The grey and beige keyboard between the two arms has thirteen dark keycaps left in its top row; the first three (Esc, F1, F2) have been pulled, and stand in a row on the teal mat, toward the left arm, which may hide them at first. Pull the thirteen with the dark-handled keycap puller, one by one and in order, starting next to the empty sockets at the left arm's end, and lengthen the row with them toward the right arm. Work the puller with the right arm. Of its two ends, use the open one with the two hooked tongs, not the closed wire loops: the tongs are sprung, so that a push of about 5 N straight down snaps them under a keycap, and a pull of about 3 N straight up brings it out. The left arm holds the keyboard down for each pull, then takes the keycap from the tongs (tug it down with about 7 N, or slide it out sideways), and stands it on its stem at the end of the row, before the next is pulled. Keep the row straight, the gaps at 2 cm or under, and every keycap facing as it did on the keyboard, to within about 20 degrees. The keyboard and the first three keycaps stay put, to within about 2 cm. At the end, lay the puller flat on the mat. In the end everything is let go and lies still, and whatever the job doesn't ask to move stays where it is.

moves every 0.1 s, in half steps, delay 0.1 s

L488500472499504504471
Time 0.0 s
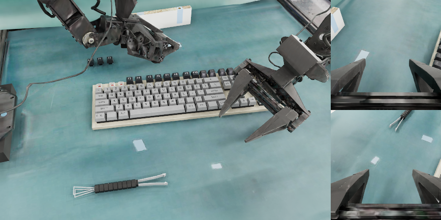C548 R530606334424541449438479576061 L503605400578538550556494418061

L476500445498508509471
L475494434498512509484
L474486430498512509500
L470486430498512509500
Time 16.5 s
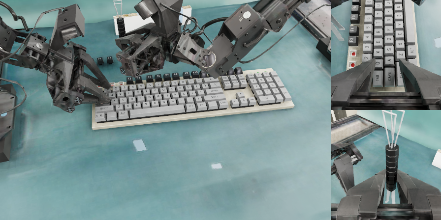C548 R475588380421513560560498580011 L471611360575565510513501401032

R495494505
R497494503
hold
hold
hold
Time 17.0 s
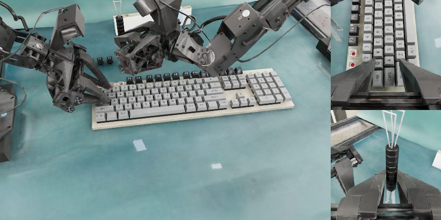C548 R474588381421512560560499580011 L471611360575565510513501401032

hold
R505508496 L502510499500498500500
R509514493498502501490 L504516499
R512516490498504501490 L508518498500498500500
R513516488 L507518496
R510520485 L505516496
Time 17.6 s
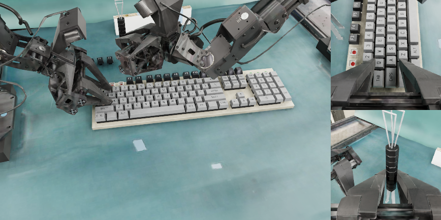C548 R475589381422513562562500578011 L471613360575565512516500401032

R506520486 L503512497
R505522490 L503512497
R505516490 L501512498
R504508493 L499512496
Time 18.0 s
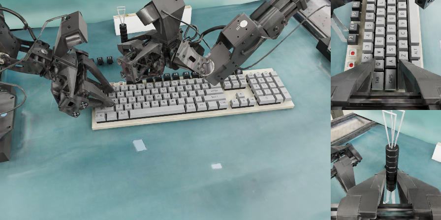C548 R476592381423513562563501578011 L472614361576563512516500401032

R505504490 L497512497
R504502491 L499510496
R503502489 L496510495
R504502491 L496510495
R502502493 L497510497
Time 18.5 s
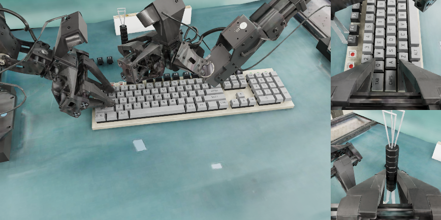C548 R476593380423513562563501578011 L472614361577563512516500401032

R503502495 L497510497
L496512495
L496512495
L497510497
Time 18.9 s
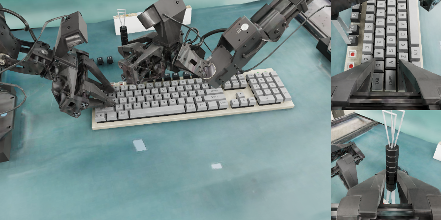C548 R476593379422513561562501578011 L472614361577563512516500401032

R502504501 L497510497
L496510495
L497510497
L496510495
L496510495
L496510495
R500504500 L497512497
R501506498 L497512497
R501512498 L495512495
R501518498 L496510495
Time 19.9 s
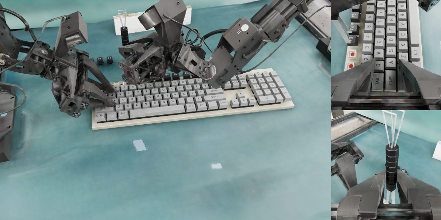C548 R476593379422513562562500578011 L472614361577563512516500401032

R501526496 L496510495
R501532496 L496510495
R499532498 L497510497
R499534498 L497510497
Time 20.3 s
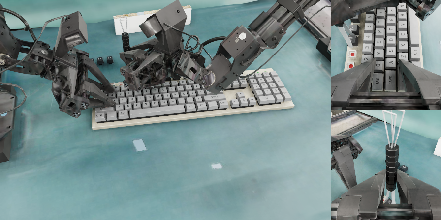C548 R477597379422512562562500578011 L472614361577563512516500401032

R499522496 L496512495
R499516496 L496512495
R499496498 L496510495
R499476498 L496510495
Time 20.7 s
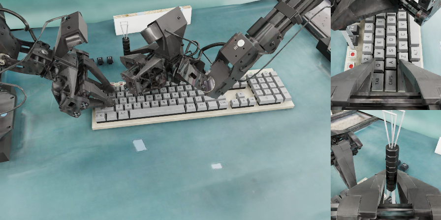C548 R477599379422511561562500579011 L472614361577563512516500401032

R499458498 L497510497
R498440501 L497510497
R497436503 L495498495
R493436510495500505490 L496482495
